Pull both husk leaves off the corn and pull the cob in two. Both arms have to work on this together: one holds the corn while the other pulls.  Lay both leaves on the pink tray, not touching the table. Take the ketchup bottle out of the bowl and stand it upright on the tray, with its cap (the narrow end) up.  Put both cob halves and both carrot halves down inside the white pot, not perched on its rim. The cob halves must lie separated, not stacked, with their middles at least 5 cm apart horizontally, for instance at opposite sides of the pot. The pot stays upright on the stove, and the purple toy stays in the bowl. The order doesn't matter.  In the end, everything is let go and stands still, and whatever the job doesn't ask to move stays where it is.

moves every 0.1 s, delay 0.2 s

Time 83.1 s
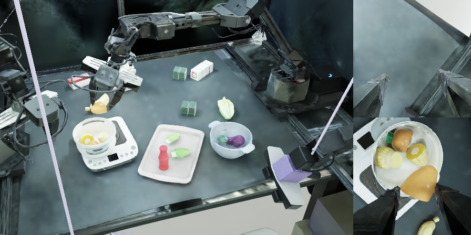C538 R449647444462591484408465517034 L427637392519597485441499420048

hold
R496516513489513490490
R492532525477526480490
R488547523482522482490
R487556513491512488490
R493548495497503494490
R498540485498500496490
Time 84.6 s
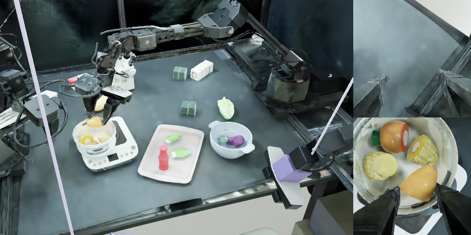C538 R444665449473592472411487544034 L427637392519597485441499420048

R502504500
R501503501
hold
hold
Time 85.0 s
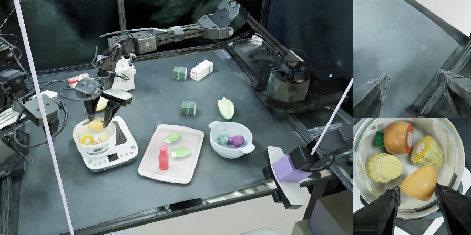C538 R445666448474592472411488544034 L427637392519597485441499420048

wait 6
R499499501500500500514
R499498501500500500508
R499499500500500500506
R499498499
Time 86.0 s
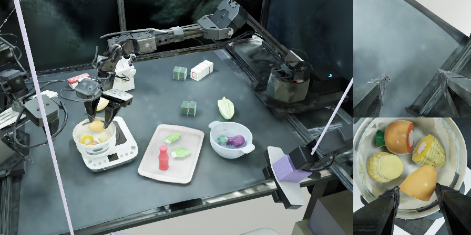C538 R445667449475593472411489544043 L427637392519597485441499420048

R499498499
hold
R502488502
R504479506
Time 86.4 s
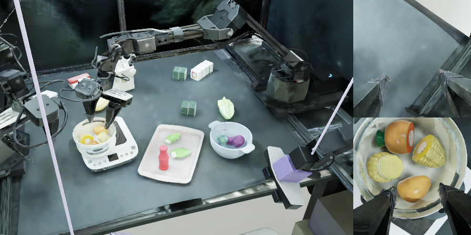C538 R445666448475593472411489544042 L427637392519597485441499420048

R506463506500499501500
R505448506500500503500
R513436497508495512500
R522431487516490520500
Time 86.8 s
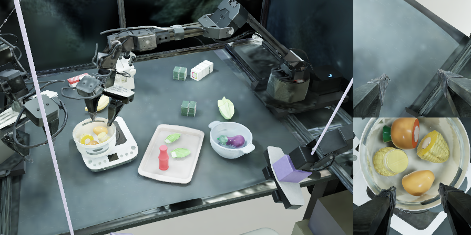C538 R447660449477593473410490543042 L427637392519597485441499420048

R520450484513491516500
R515474485506494508500
R505493499502499502500
R499495508
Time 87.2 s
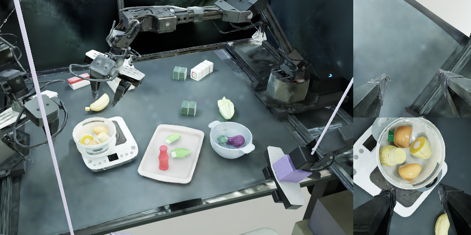C538 R453644444464591482410470531042 L427637392519597485441499420048

R499494506
R500494505
R501494504
R501497502
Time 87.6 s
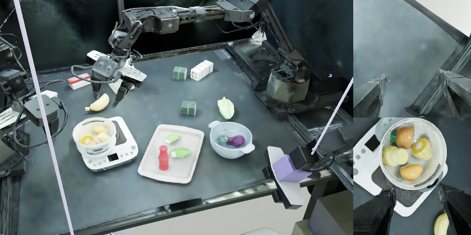C538 R452644446463591483410470532042 L427637392519597485441499420048

R500499501
hold
hold
hold
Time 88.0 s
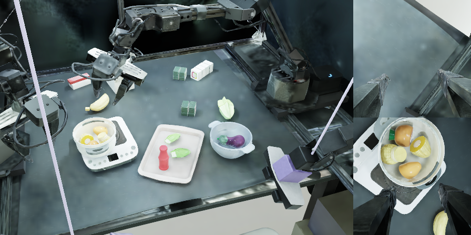C538 R452643446463591483411469532042 L427637392519597485441499420048

hold
hold
hold
hold
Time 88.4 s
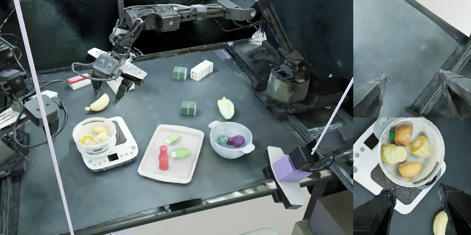C538 R452643446463591483411469532042 L427637392519597485441499420048

hold
hold
hold
hold
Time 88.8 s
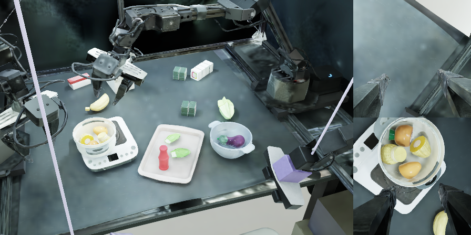C538 R452643446463591483411469532042 L427637392519597485441499420048

hold
hold
hold
hold
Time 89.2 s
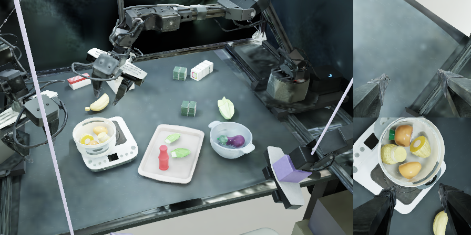C538 R452643446463591483411469532042 L427637392519597485441499420048

done
